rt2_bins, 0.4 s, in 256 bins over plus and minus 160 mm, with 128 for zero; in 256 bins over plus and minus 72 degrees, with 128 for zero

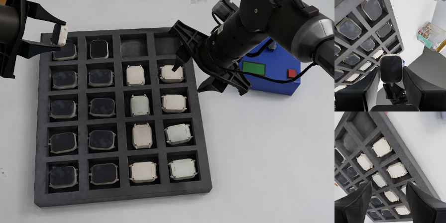R 339 -75 123, 8 38 -92, -52 -77 -36, 52. L 387 167 172, 31 -67 -68, 78 -24 58, 37. Camera -10 0 724, 41 -5 -91, -1 -100 5

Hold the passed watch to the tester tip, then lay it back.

0 130 116 187 177 146 97 121 113 38 160 101 127 121 187
